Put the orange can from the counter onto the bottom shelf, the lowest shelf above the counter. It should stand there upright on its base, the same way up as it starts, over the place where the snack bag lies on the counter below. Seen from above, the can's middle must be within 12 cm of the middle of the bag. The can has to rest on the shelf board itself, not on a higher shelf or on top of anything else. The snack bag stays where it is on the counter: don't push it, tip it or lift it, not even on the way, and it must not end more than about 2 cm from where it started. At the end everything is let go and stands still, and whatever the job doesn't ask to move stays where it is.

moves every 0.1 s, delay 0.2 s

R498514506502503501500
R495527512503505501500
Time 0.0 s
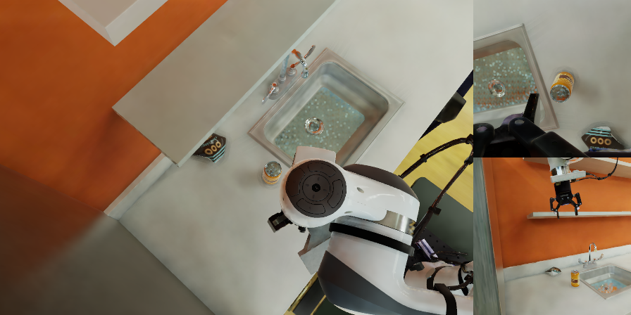C572 R528695281512599510416515448087e633628236

R493539518505509502500
R492546522507512502500
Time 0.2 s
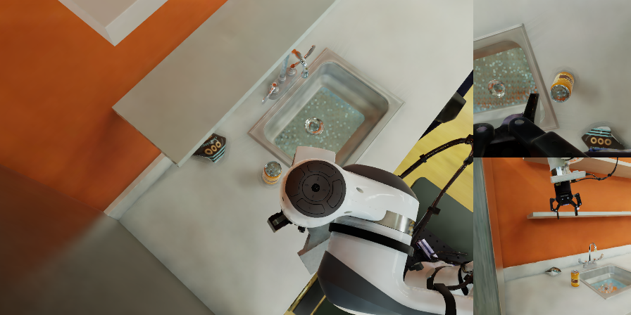C572 R528697282512599510415515449087e633628236

R492547524509513503500
R495534517507510502500
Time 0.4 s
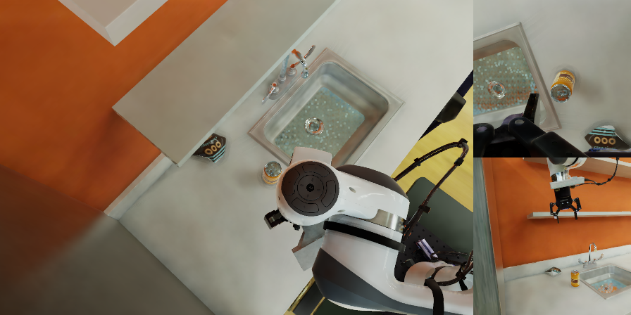C572 R527703285511599511413515454087e632628237

R495532516508511503500
R495533518509513504500
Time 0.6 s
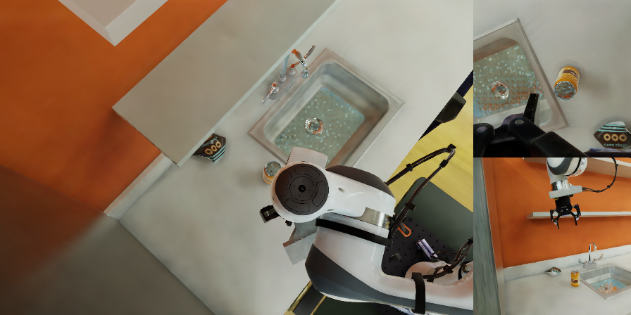C572 R525710288511598514410516459087e630628238

R494535519510514504500
R495540520511515504500
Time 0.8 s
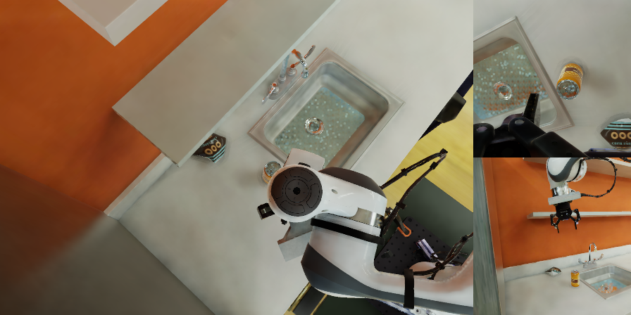C572 R524714290511598516408516465087e629628239

R494543521511516504500
R494538519510514503500
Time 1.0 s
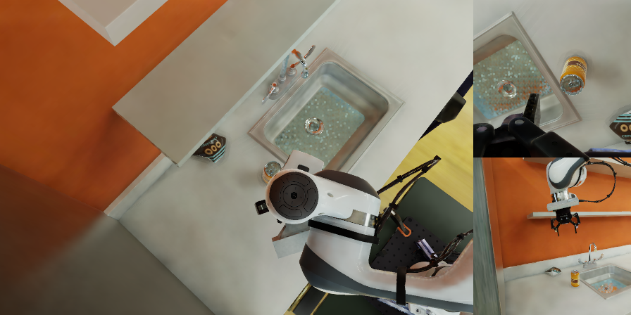C572 R524720293510597520405516473087e627628240

R494538519510515504500
R494539520511516504500
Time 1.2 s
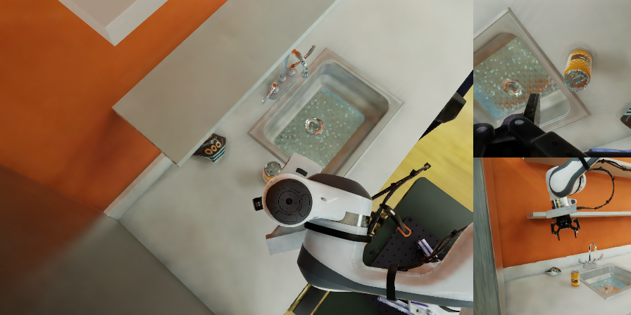C572 R523727296511596524403516481087e625629242

R494534518510515504500
R495536518510515504500
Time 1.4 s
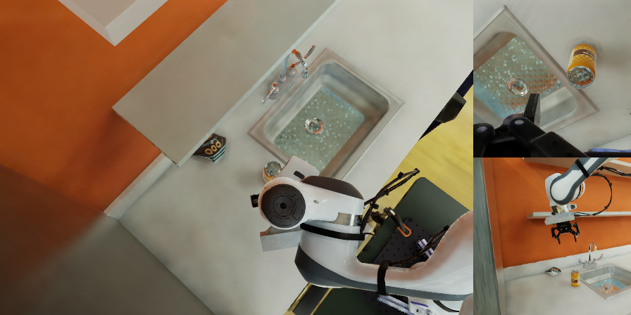C572 R522732298512595528402515490087e623629245

R494538519510516505500
R494535518509514505500
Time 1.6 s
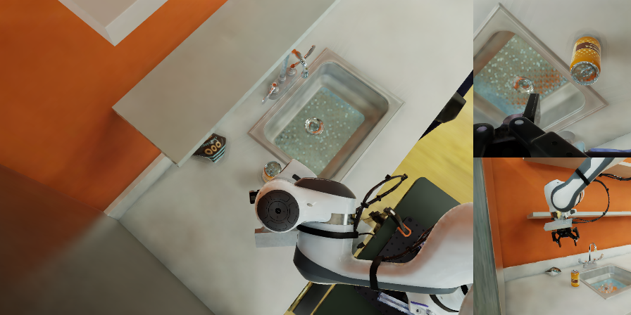C572 R522737301513594531401514498087e620630247

R495538518509514505500
R495540520509515505500
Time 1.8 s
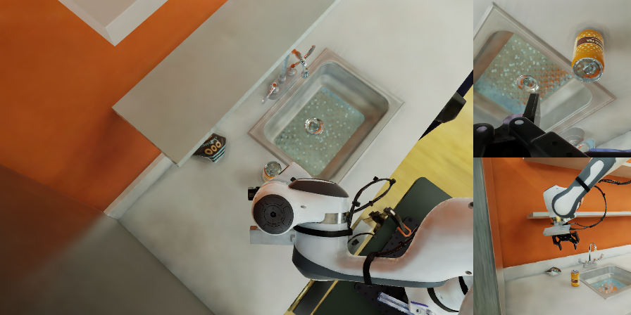C572 R522743304514593535401512506087e617631250

R496540521509514505500
R496542522508514505500
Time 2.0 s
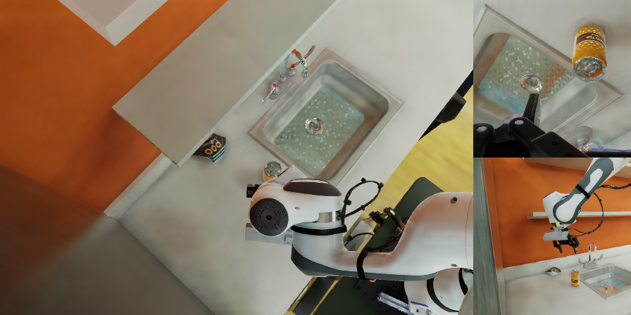C572 R521748306515591538401510514087e614632253

R496542523508513505500
R496538522507512504500
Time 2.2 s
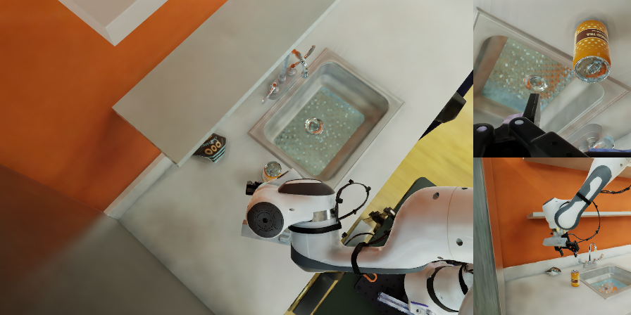C572 R522755309516590541403508521087e610634256

R494531518506509503500
R493525515505507503500
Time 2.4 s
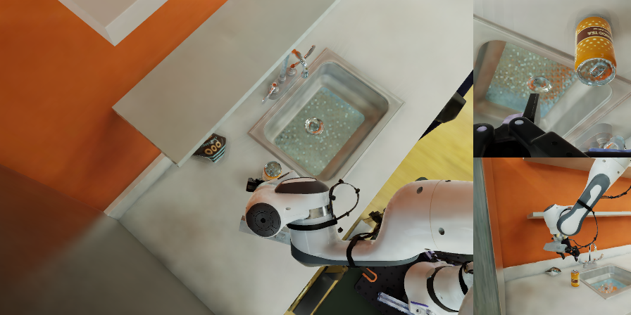C572 R523761312518589543404505528087e607636259

R492520513504505503500
R493516512503503503500
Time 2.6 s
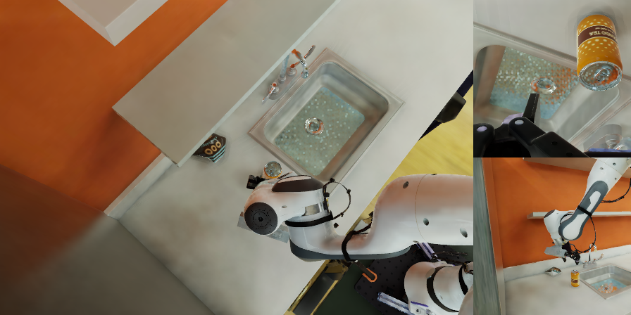C572 R523766314519588544405504532087e605638262

R494513511503502502500
R495511510503502502500
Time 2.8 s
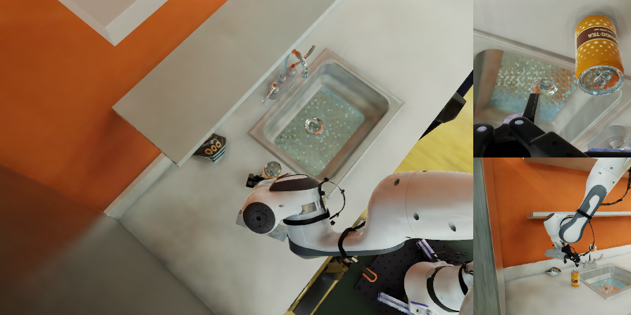C572 R523769316519588544406503534087e603639264

R495509508502501502500
R494509507502501502500
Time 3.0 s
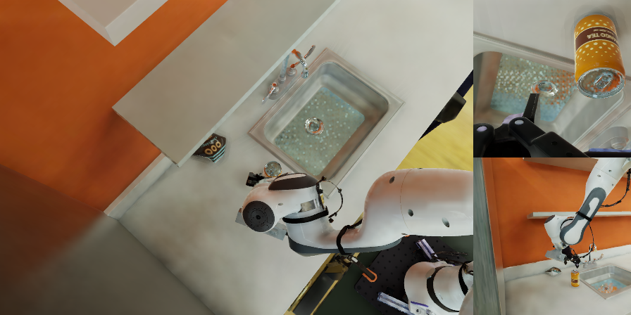C572 R523770317519587545406503535087e602640265

R495508507502501502500
R495508508503501502500
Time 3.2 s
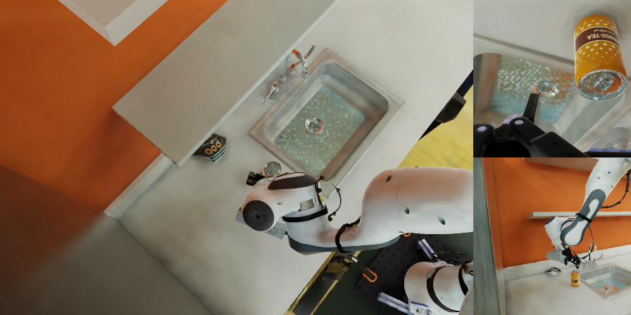C572 R523772317520587545407503536087e601641265

R494506506
R494504505
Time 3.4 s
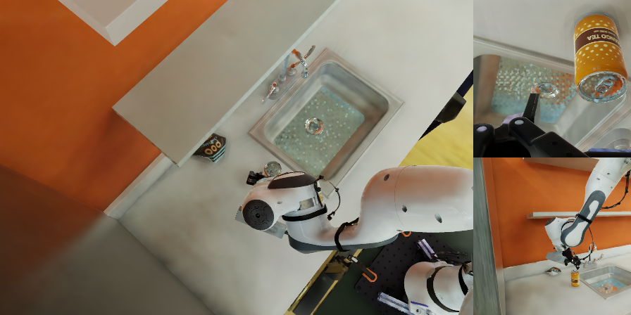C572 R523773318520587545407502537087e601642266

R494502503
R494500503
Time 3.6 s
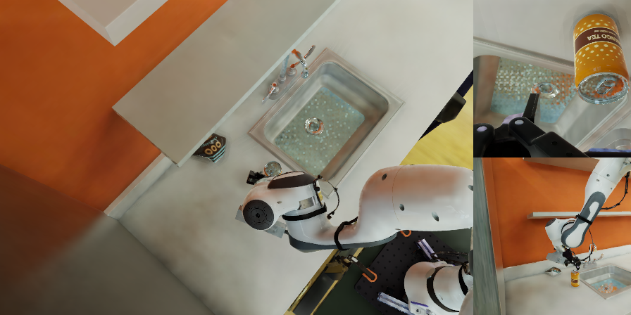C572 R523774319520587545407502537087e600642266

R494499503
R494499503
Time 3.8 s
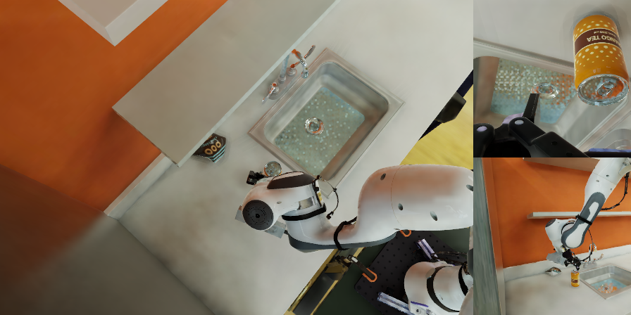C572 R523774319520587545407502537087e600642266

R495500503
R497501502
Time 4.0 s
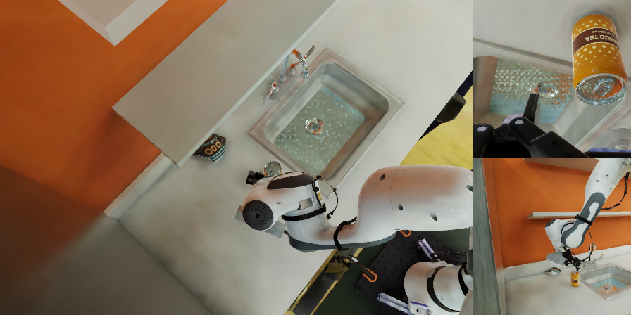C572 R523774319519587546407501537087e600642266

hold
hold
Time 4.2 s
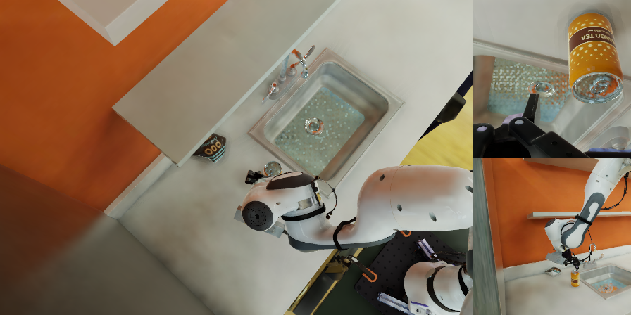C572 R522774319518586547407500537087e600642266

hold
hold
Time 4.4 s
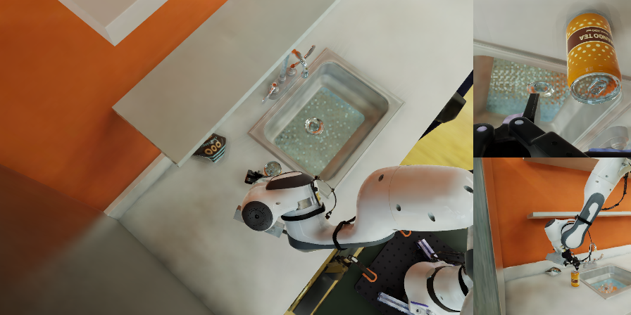C572 R522774319518586547407500537087e599642266

hold
R500510506
R499521512
R501532517
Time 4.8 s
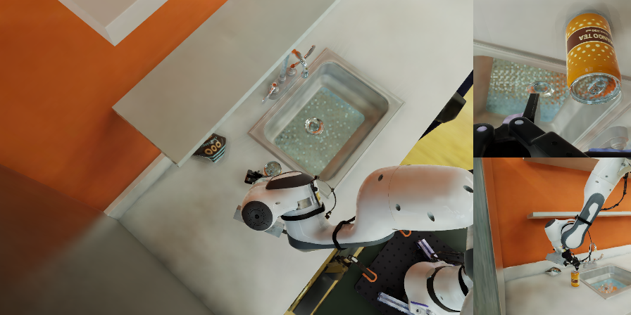C572 R522774320518586547407500537087e599643267

R502537519
R501533515
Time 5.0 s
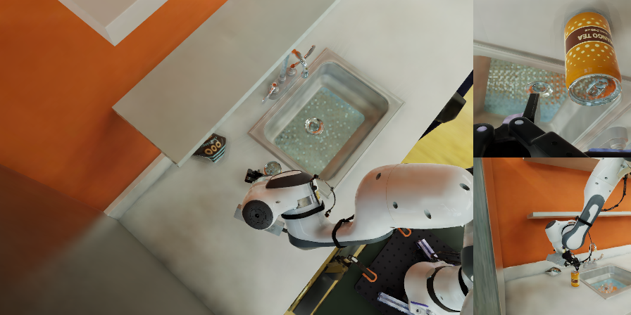C572 R522778322518586547407500536087e598644268

R501528513
R500521511
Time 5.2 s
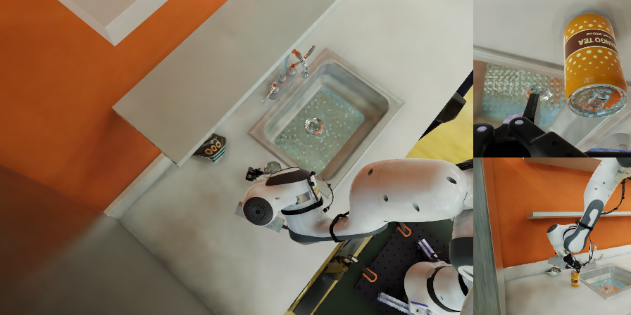C572 R523784325518586547407500536087e595647271

R500517510
R501514508
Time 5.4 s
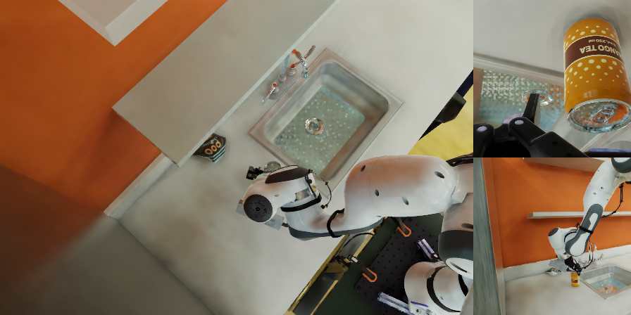C572 R523787326519586547407500537087e594649273

R501511507
R501510506
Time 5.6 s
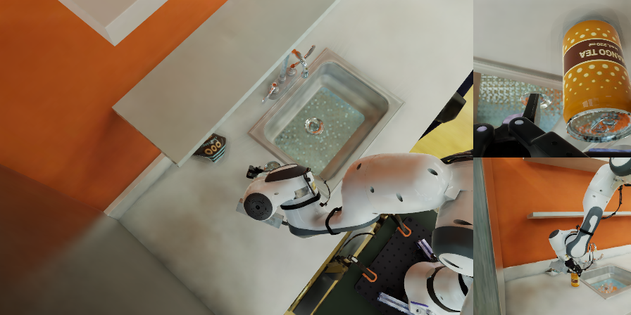C572 R524790328519586547407500537087e593651274

R500507504
R500507504
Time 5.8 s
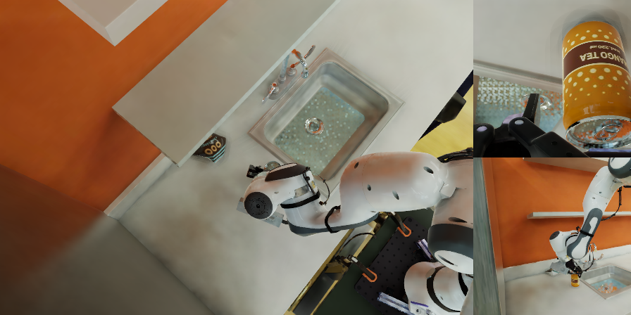C572 R524791329519586547407500537087e592652275

R500507504
R501508505
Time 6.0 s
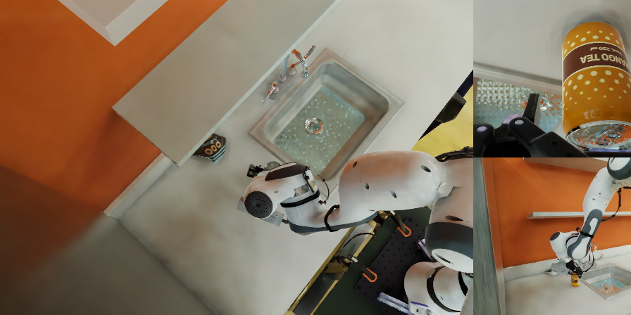C572 R524792329519586547407500537087e592652275

R501506504499500500460
R500504502499500500460
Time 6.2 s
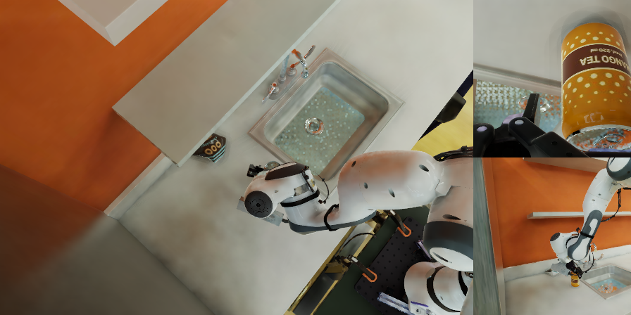C572 R524793330519586547407500536087e591653276

R500501501499500500460
R500500501499500500460
